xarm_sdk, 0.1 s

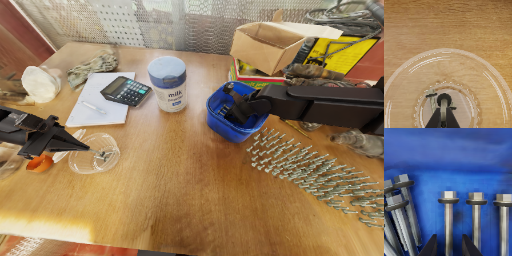R 526 -108 16, 28 40 -87, 82 -57 0, 20. L 328 334 90, -1 -74 -67, -100 3 -1, 4. Base. Camera 218 26 410, 52 2 -85, 6 -100 1
right.set_servo_cartesian([526.2, -107.7, 16.4, -180.0, -29.4, 55.2])
right.set_gripper_position(169)
left.set_servo_cartesian([328.2, 333.6, 90.3, -179.3, -47.6, -92.0])
left.set_gripper_position(34)
base.move(0.0, 0.0, 0.0)

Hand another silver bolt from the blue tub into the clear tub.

right.set_servo_cartesian([526.2, -107.7, 16.4, -180.0, -29.4, 55.3])
right.set_gripper_position(150)
left.set_servo_cartesian([328.0, 332.8, 90.2, -179.4, -47.6, -92.1])
left.set_gripper_position(0)
